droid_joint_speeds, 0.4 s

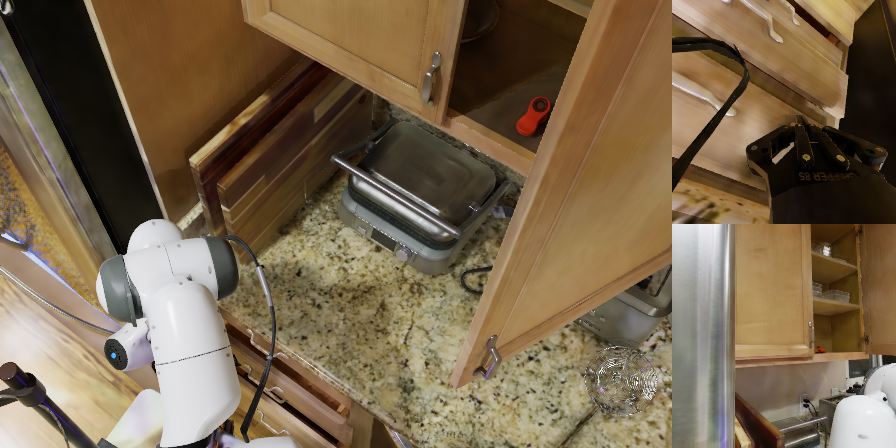R joints 44 63 10 -110 -114 130 135, 393 372 -156, 71 -10 -70, -23 91 -36, 0. Camera -134 -256 1480, 47 25 -85, 48 -88 0

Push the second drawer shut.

[0.02, 0.19, 0.05, 0.11, 0.00, 0.06, 0.04, 1.00]
